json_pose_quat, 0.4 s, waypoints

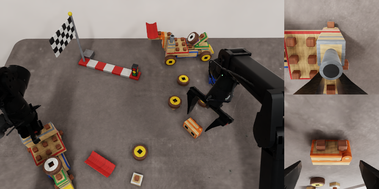R 372 -215 53, -30 40 -87, -81 -58 1, 81. L 332 307 97, 0 0 -100, 85 53 0, 13. Camera 19 -5 714, 58 -3 -81, -4 -100 0
{"right": {"position": [0.372, -0.215, 0.053], "rotation": [0.113, -0.858, 0.444, 0.231], "gripper": 0.081}, "left": {"position": [0.332, 0.307, 0.097], "rotation": [0.001, 0.485, 0.875, 0.001], "gripper": 0.013}}

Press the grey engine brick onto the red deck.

{"right": {"position": [0.373, -0.215, 0.053], "rotation": [0.113, -0.858, 0.446, 0.230], "gripper": 0.082}, "left": {"position": [0.329, 0.307, 0.082], "rotation": [-0.012, 0.485, 0.875, -0.006], "gripper": 0.000}}
